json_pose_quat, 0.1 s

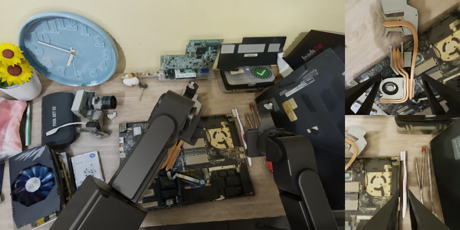R 500 -120 50, 50 2 -87, 5 -100 0, 19. L 532 95 58, 15 -8 -99, -51 -86 0, 88. Camera 316 155 585, 44 -9 -89, -7 -100 7
{"right": {"position": [0.500, -0.120, 0.050], "rotation": [0.005, -0.966, -0.025, -0.257], "gripper": 0.019}, "left": {"position": [0.532, 0.095, 0.058], "rotation": [0.020, 0.962, -0.261, 0.082], "gripper": 0.088}}

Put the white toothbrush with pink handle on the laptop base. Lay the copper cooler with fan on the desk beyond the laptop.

{"right": {"position": [0.500, -0.122, 0.044], "rotation": [0.007, -0.966, -0.025, -0.257]}, "left": {"position": [0.532, 0.094, 0.052], "rotation": [0.021, 0.961, -0.262, 0.082]}}
